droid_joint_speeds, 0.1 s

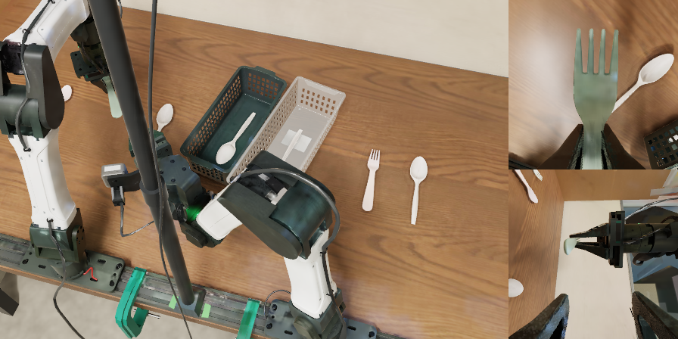R joints 70 103 38 65 21 -90, 224 170 195, 66 75 -1, 0 1 100, 48. L joints 7 110 99 -80 1 -28, 355 296 154, -2 -2 -100, 60 -80 0, 14. Camera -278 -197 977, 52 14 -84, 26 -97 0

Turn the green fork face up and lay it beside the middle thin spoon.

[-0.01, -0.01, -0.01, -0.01, -0.01, 0.00, 0.49, -0.02, 0.11, -0.34, 0.45, -0.06, 0.70, 1.00]
